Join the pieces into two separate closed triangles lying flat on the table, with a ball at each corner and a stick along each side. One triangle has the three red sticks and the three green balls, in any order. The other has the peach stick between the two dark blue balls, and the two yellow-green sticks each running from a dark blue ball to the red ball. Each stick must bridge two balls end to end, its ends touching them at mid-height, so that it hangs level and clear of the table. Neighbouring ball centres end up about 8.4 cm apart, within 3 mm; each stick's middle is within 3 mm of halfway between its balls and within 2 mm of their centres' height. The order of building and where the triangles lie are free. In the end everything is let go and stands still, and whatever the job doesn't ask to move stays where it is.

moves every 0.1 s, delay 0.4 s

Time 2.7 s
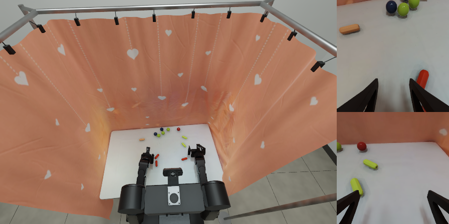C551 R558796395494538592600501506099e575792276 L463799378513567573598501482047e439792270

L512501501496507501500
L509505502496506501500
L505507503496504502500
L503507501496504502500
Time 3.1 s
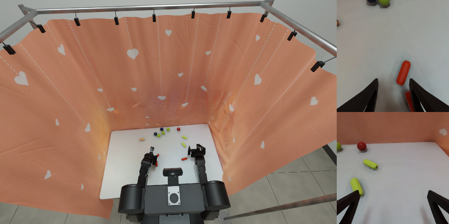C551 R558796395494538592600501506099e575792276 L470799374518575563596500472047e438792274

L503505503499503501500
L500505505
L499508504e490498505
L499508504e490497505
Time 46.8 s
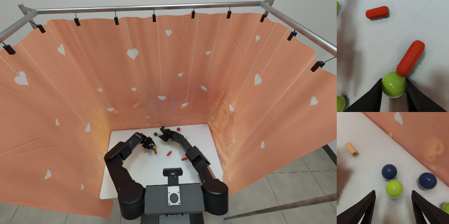C551 R481799426429556543552500585052e567764349 L470807396562577486441534426033e406735346

R499503502
R498507503
R497511503
R497513503
R497514503
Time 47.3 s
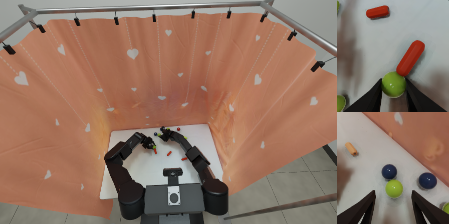C551 R481799426429556543552500585052e567764349 L470807396562577486442534426033e406734346

R497513504
R497512504
R498511503
R499508502
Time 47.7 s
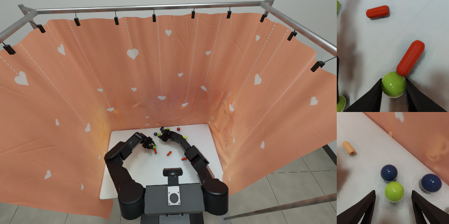C551 R479802427429555543552500585052e565763351 L470807396562577486442534426033e406734346

R500506502
R500503502
hold
hold
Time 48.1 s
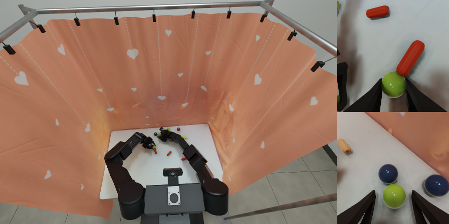C551 R477806429429556543552500585052e562762352 L470807396562577486442534426033e406734346

hold
hold
hold
R501501500501501499473
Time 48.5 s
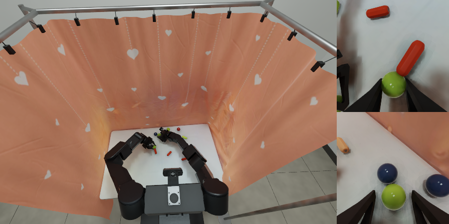C551 R477807429429556543552500585052e561761353 L470807396562577486442534426033e406734346

R501500500501500499473
R499500498500500500484
R500500499500500500493
R499499499500500501493
R500499499500500501493
R505486496
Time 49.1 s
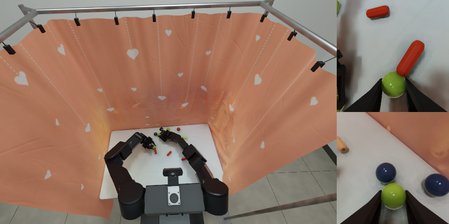C551 R477807429430556544552499585033e561761353 L470807396562577486442534426033e406734346

R511472493
R511465478500502503490
R514468466499504503490
R502480456499502504490
R494488458500501505490
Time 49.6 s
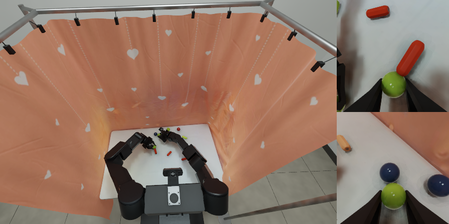C551 R477805427430558542551499586033e562762351 L470807396562577486442534426033e406734346

R495491464500502504490
R498494464499502503490
R500497464499502502490
R502498466499502501490
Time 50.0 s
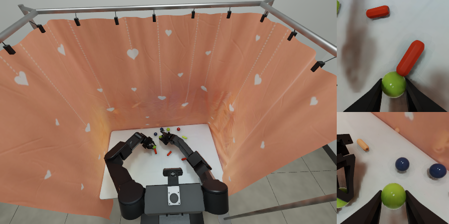C551 R480797415432559543555502584033e570772341 L470807396562577486442534426033e406734346

R500498464499502502490
R499498463499502502490
R499500462498502502490
R498500462
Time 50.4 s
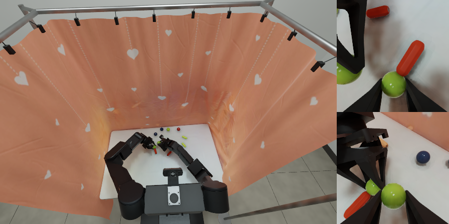C551 R478795400431558543557506582033e572779330 L470807396562577486442534426033e406734346

R497500460499501501490
R497500460498501501490
R496504461498501501490
R495507462498502501490
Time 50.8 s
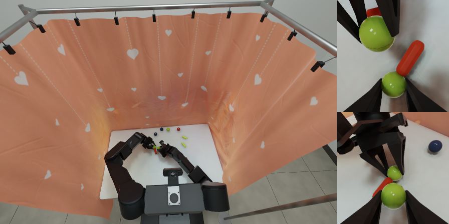C551 R478795387432557545560509580033e572785319 L470807396562577486442534426033e406734346

R494509464498501502490
R494516479
R497520496499500500490
R500524504
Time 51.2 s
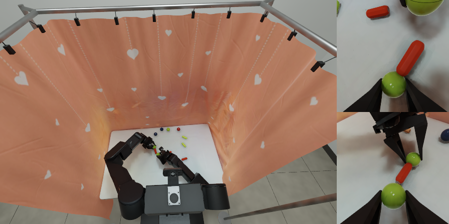C551 R478796373433558546562510578033e573789308 L470807396562577486442534426033e406734346

R500523508498501498490
R499516510
R498510511
R497504512
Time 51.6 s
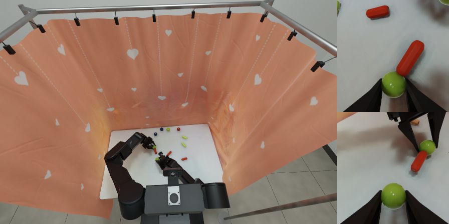C551 R476801366432557546562513577033e573791301 L470807396562577486442534426033e406734346

R498503511
R498503511
R499503512
R498503511
